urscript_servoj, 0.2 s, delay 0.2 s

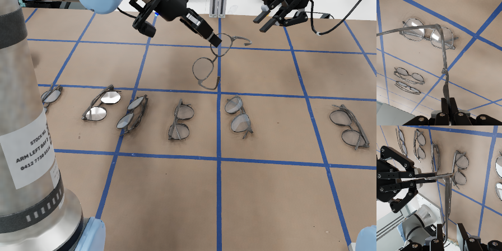R joints 88 -64 79 -62 -49 -26, 512 -78 239, -50 68 -54, -12 -66 -74, 20. L joints -92 -104 -112 -49 43 -121, 525 23 183, 3 -74 -67, 89 32 -31, 4. Camera -134 47 572, 69 4 -72, 6 -100 1
servoj([1.5385, -1.1151, 1.3769, -1.0801, -0.8467, -0.4541]) # right
rq_move(197) # right
servoj([-1.6058, -1.8193, -1.9597, -0.8467, 0.7447, -2.1116]) # left
rq_move(242) # left

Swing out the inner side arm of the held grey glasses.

servoj([1.5311, -1.1229, 1.3816, -1.0866, -0.8484, -0.4567]) # right
rq_move(198) # right
servoj([-1.6058, -1.8194, -1.9597, -0.8468, 0.7453, -2.1124]) # left
rq_move(255) # left
